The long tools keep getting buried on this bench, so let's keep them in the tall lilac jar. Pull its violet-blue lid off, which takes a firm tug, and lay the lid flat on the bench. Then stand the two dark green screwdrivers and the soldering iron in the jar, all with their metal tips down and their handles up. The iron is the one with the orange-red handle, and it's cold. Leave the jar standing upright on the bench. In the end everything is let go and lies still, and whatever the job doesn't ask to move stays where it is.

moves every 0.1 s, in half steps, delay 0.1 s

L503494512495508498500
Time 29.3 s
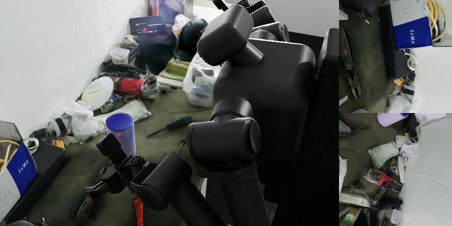C541 R528680565419559497497501600107e608696519 L446711426430557542551500586107e546707366

L506488526490516498500
L507474543487526499500
L510474550483530496500
L501472539479528496500e315448425
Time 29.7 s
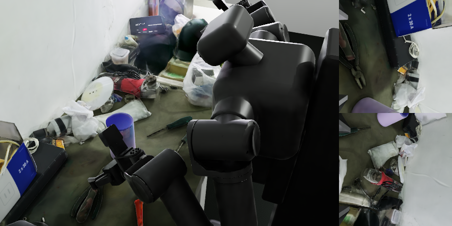C541 R528680565419559497497501600107e608696519 L449709432437561548562503578107e533707364

L505468543475534493500e297432439
L507460549471540493500e281404441
L508456551468544491500e278380451
L506462547465544493500e293366471
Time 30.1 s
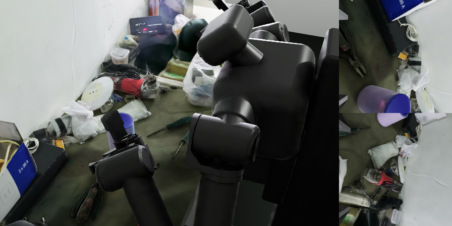C541 R528680565419559497497501600107e608696519 L452706442448567552576508565107e508699357

L502472540465540495500e326370498
L497480540472532496500
L505484548479530496500
L507488549480532498500
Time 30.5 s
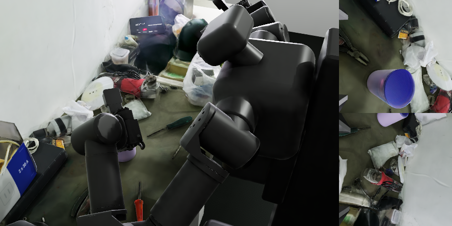C541 R528680565419559497497501600107e608696519 L454701451466580549591514540107e478678358

L510490550480532498500e431428559
L510494550480532498500e439426562
L505494548480532498500
L507498549481532495500
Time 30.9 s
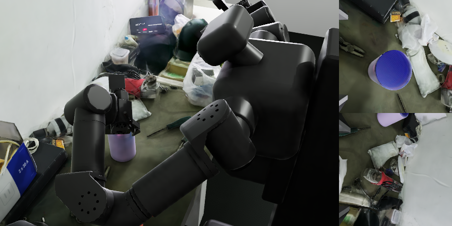C541 R528680565419559497497501600107e608696519 L457700461480588543598514515107e465665370

L506498547481530497500
L508500544480530499500
L508502546480532499500
L508502546480532498500e486424571
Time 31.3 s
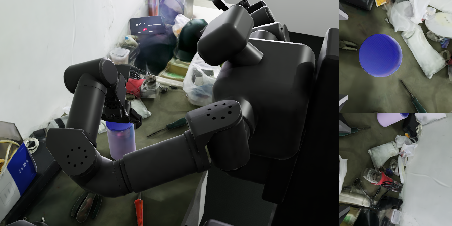C541 R528680565419559497497501600107e608696519 L460701471493594534599510491107e457650383

L509500542480530498500e493428566
L502500525487518501500
L502502521490514502500
L505504522490516498500e503440533
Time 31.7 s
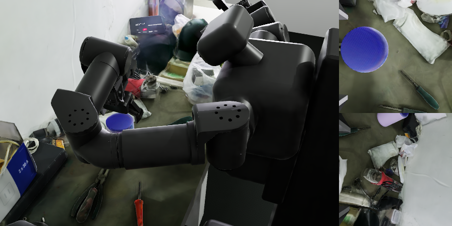C541 R528680565419559497497501600107e608696519 L462701478500597525596507474107e456639394

L505502524490516498500e506432534
L493500514490510502500
L497500508494506502500
L499500509496506502500
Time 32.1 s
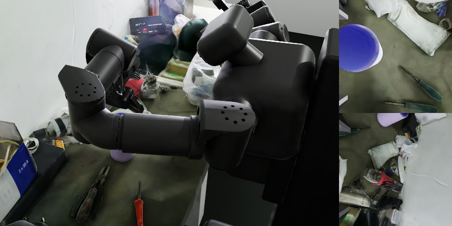C541 R528680565419559497497501600107e608696519 L463701482504598518593503463107e457628401

L500502511496508500500e508462518
L503502512496508500500e511458521
L496500506494506500500
L499500509493506499500
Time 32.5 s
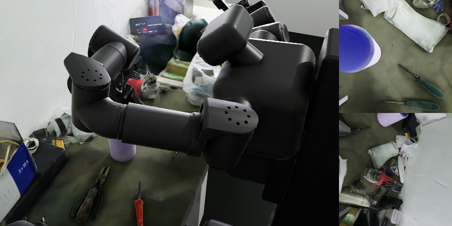C541 R528680565419559497497501600107e608696519 L464702484506599515591501458107e458623404

L499500507496506500500
L499500503
hold
hold
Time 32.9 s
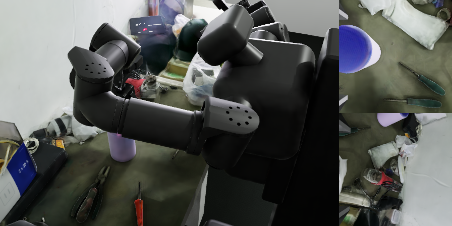C541 R528680565419559497497501600107e608696519 L464702485507599512590499456107e459621406

hold
R496504500e500500500
R483514501502494499500e496502502
R464530497503488497500e494504500
R446546494504484498500e490506502
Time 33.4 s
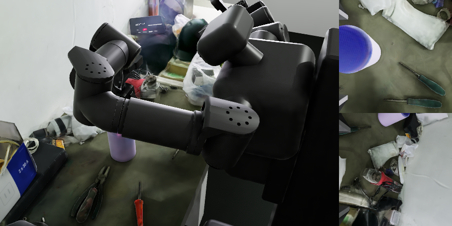C541 R526682565420560496495499600107e608697519 L464702485507599512590499456107e459621406

R427556485504478500500e487508499
R412568471504474500500e483510501
R397574456504472505500e482510499
R387578436502470510500e481510497
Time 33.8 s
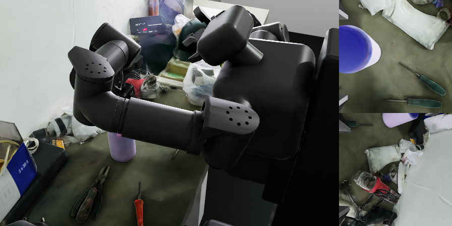C541 R510694562421559487479494598107e605698519 L464702485507599512590499456107e459621406

R381580417502470514500e481510497
R381578395499470518500e481510495
R388572375493472520500e481512495
R397564361488476524500e482510492
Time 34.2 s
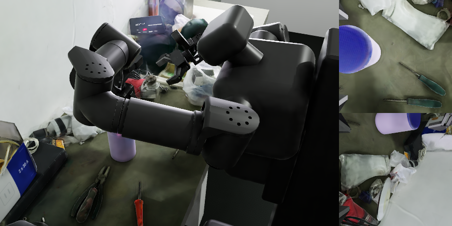C541 R486708544418550472462488592107e602700518 L464702485507599512590499456107e459621407

R413556352486480523500e484510492
R429550350481484523500e485508491
R446538354479488522500e488508492
R465534363479492517500e490506491
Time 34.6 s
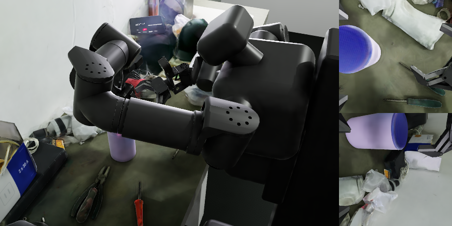C541 R470717519415532459454489588107e599702516 L464702485507599512590499456107e459621407

R478526377480494515500e492506490
R488522397480496510500e492504492
R494518418482498508500e496504495
R499512440487500505500e497502497
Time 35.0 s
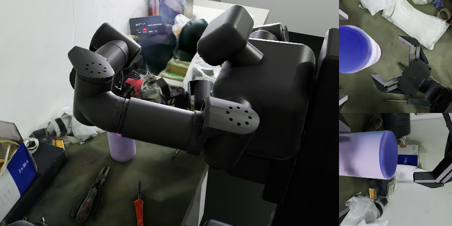C541 R464722493413514453452497588107e597703514 L464702485507599512590499456107e459621407

R503510464493500503500e499500498
R503504486e500500500
hold
hold
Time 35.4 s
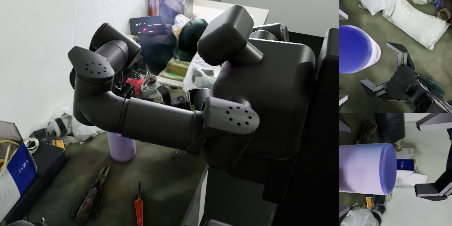C541 R464723487413510452452500588107e597704514 L464702485507599512590499456107e459621407

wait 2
R492502497 L496506500
R485502491 L491512499
R482502488 L488516498
R484502487 L490518496
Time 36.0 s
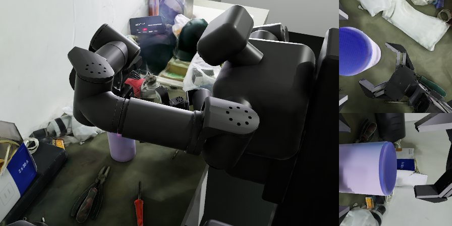C541 R462724486413510452452500588107e596704514 L462703486506599513589500455107e459621406

R485502489 L490516496
R485500489 L491514495
R487500490 L491514495
R488500492 L494514496
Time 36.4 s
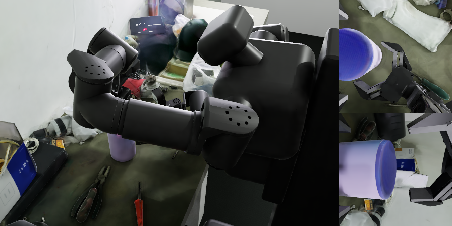C541 R459724484413510452452500588107e593705513 L461706485506599512589500455107e459623406

R489502494 L497514497
R489502494e487500512 L499512498
R491502493e490500513 L497512499
R493502494 L497510499
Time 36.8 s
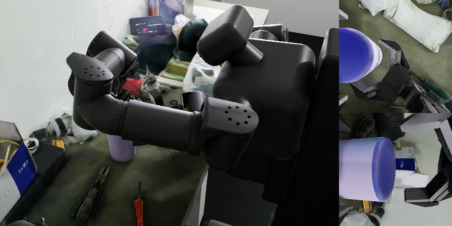C541 R457724483413510453452500588107e591706513 L460708485507599512589499455107e459624406

R491500495 L499510498
R492500497 L499508498
R494500496 L497508499
R494502496 L497508499
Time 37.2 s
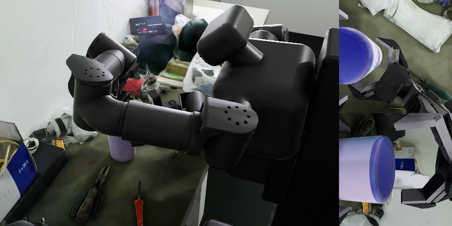C541 R456724482413510452452500588107e589706514 L460709485507599512589499455107e459625406

R494500496 L499508498
R494500496 L499508498
R494500496e493498509 L497506499e497516497
R494500496e494498511 L497506499e497516497
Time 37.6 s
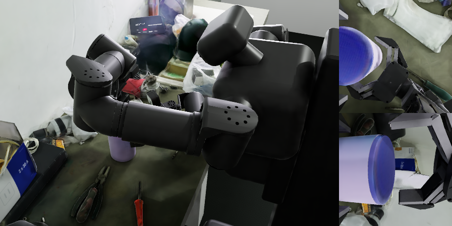C541 R455725482413510452452500588107e589706514 L459710485506599512589500455107e458625406

R496500495 L504506498
R496500495 L502506499
R495502498 L499506498
R495502498 L497506499
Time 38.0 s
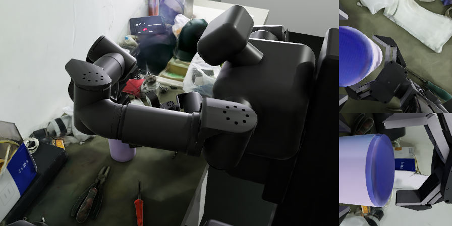C541 R454725481413510452452500588107e587706515 L460711485507599512589499455107e458627406

R494500496 L497506499
R494498496 L497506499
R497500497 L497504499
hold
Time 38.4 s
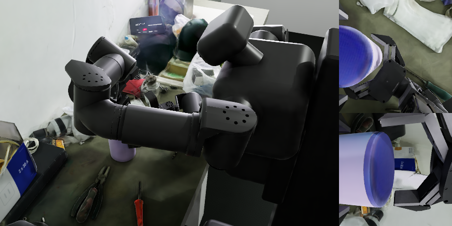C541 R453725481413510452452500588107e587706514 L459712485507599512589499455107e458628406

hold
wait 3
R500498500500500500468 L500500500500498500468
R500498500500500500468 L500500500500498500468
R500498500500500500475 L503498501500500500475
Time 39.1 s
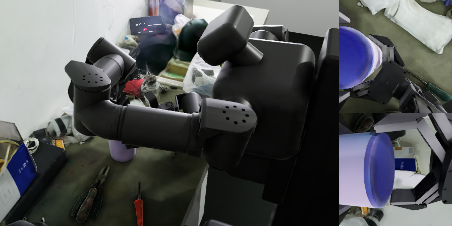C541 R453725481413510452452500588097e587706514 L459712485506599512590500456096e458628406

R500498500500500500482 L503498501500500500483
R500508500500500500482 L503496501500500500482
R500518500500500500482 L503496501500500500482
R500520500 L501496502
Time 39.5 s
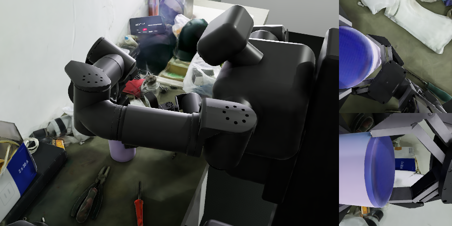C541 R453725480413509452452500588094e586707514 L459712484506599512590500456093e458628406

R501522502 L501490502
R503524501 L503486501
R503522501e499496513 L503480503
R503520503501500493490e500496515 L503476503
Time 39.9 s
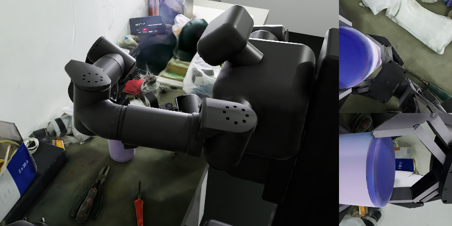C541 R453724480413507452452499588094e586707514 L459712484506599511590500456093e458628406

R504522505501500493490 L502480506
R504516505 L499486503
R504514505 L499490498
R504512505 L499488498
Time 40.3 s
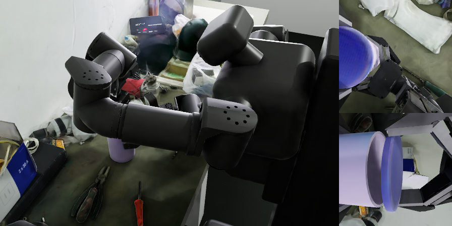C541 R453725480413508452452500588094e585706515 L459708485506599512590500456093e458626406

R504510505 L499488498
R504508505 L498490496
R504506505 L497492497
R504506505 L497494497
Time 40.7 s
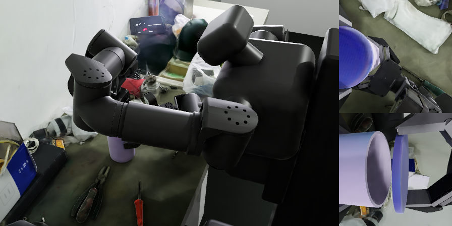C541 R453725480413509452452500588094e586706515 L459706485506599512590500456093e458624406

R504506505 L497494497
R502504504 L497494497
R502504504 L498494496
R502504504 L498494496
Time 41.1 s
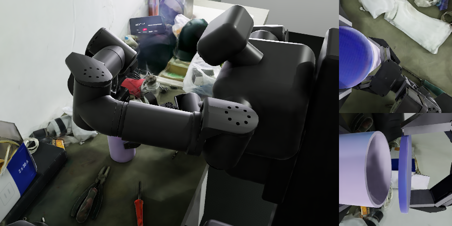C541 R453725480413510452452500588094e586706516 L459705485506599512590500456093e459624406

R502502504 L497494499
L497494499
L497494497
L498494496
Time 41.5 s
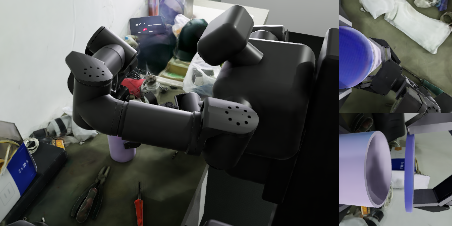C541 R453725480413510452452501588094e586706516 L459704485506599512590500456093e459623405

R501500502 L499496498
L499496498
L498494496
R500498500 L497494497
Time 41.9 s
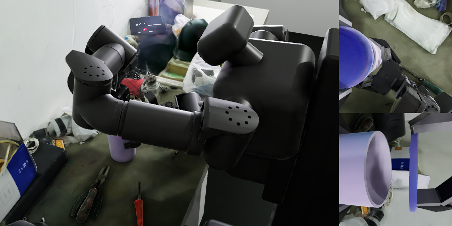C541 R453725480413510452452501588094e586706516 L459703485506599512590500456093e459623405

L497494499
L497498499
L497498499
L498500496
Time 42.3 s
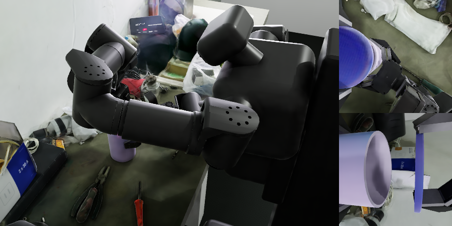C541 R453725480413510452452501588094e586706516 L459702485506599512590500456093e459622405

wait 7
L519502483
L541502468
L555502460
L558502457
L553502461
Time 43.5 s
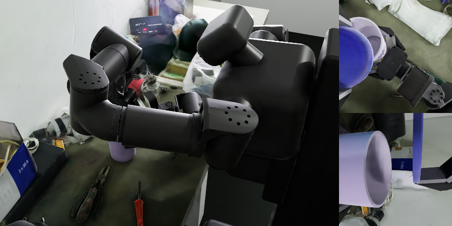C541 R453725480413510452452501588094e586706516 L465702479506599512590500457093e458623401

L553504461e498492475
L557506459e500484474
L549506456
L548520459
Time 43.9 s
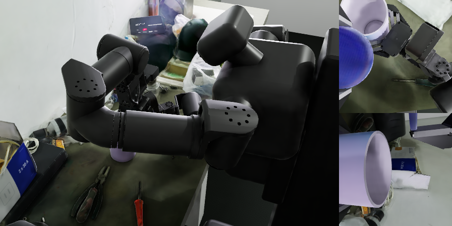C541 R453725480413510452452501588094e586706516 L477703470507599512590499456093e457623396

L549534460
L549540462e500498485
L540550466e500500489
L528558469
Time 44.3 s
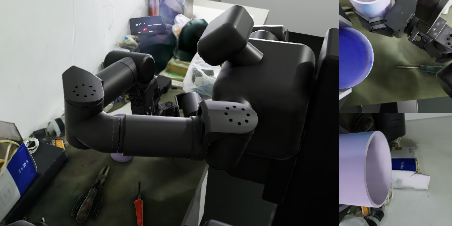C541 R453725480413510452452501588094e586706516 L488709462506599513590500456093e457626392

L531562470
L532564474
L529568477
L528568478
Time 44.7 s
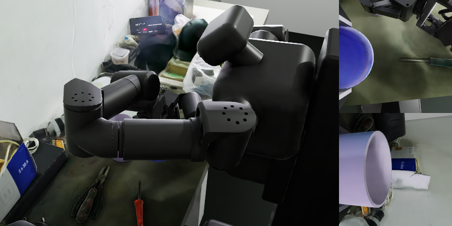C541 R453725480413510452452501588094e586706516 L493721457506599513590500456093e456631392

L525570481
L520570485
L518566486
L513544490e503544497
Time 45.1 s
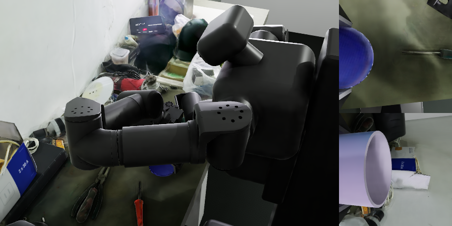C541 R453725480413510452452501588094e586706516 L496733454506599513590500456093e456640392

L509536496e505540496
L505534502
L504534500
L506530498
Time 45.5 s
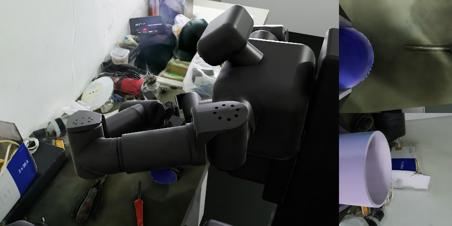C541 R453725480413510452452501588094e586706516 L497741453506599512590500456093e457647391

L506524498
L504520500
L504516500
L504514500
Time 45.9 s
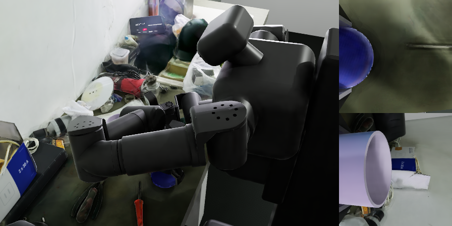C541 R453725480413510452452501588094e586706516 L498746453506599512590500456093e457651391

L504514500
L503514501
L504514500
L504508500
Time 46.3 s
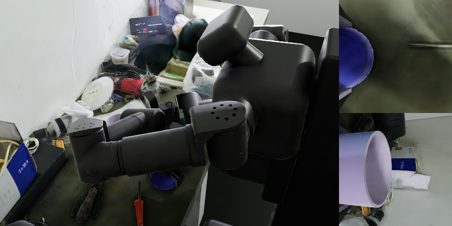C541 R453725480413510452452501588094e586706516 L498749453506599512590500456093e457652392

L504504500
hold
hold
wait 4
L500500500500500500515
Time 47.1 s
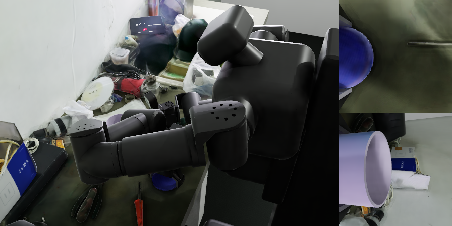C541 R453725480413510452452501588094e586706516 L498749453506599512590500456093e458653392

L500498500500500500515
L500498500500500500512
hold
L500474500
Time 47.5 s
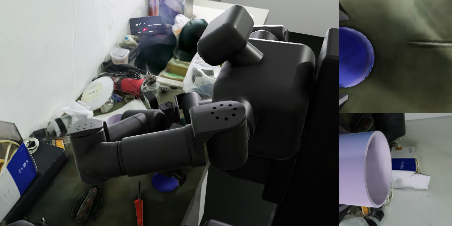C541 R453725480413510452452501588094e586706516 L498749453506599512590500456106e457652391

L500448500
L487424488503494503495
L478412468503488503495
L470444449501480502485
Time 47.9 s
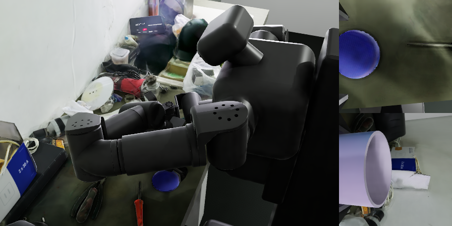C541 R453725480413510452452501588094e586706516 L499741451507599512590499457105e457648390

L467482442501476502488e512500409
L472500432500476500491e519514399
L486500456500486500500
L482500457501484502488
